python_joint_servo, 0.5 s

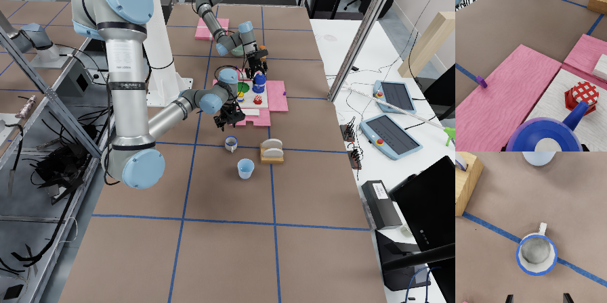R joints 38 -87 118 -83 115 125, 371 -365 113, 0 0 -100, -90 -44 0, 58. L joints -34 -129 -78 -139 -101 -22, 545 33 82, 33 -46 -82, -81 -59 0, 77. Camera 401 -1120 1004, -2 56 -83, 100 4 0
right.servo_j([0.671, -1.512, 2.062, -1.451, 2.003, 2.177])
right.gripper.move(0.058)
left.servo_j([-0.585, -2.253, -1.355, -2.429, -1.765, -0.385])
left.gripper.move(0.077)

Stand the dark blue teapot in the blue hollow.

left.servo_j([-0.583, -2.259, -1.346, -2.438, -1.764, -0.385])
left.gripper.move(0.036)
